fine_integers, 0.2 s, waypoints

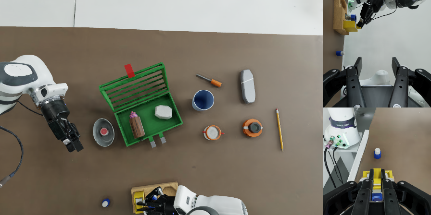R 223 49 110, -11 84 -54, 99 13 0, 15. L 419 256 194, -84 -54 1, 1 0 100, 60. Camera 449 0 875, 16 -2 -99, 2 -100 2
22294,4911,10954,-14902,-16960,-8147,1470,41871,25613,19384,14178,-7719,-7854,5955

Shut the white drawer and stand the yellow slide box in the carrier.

22506,5231,10879,-14927,-16995,-8156,0,41891,25615,19396,14184,-7708,-7830,6031
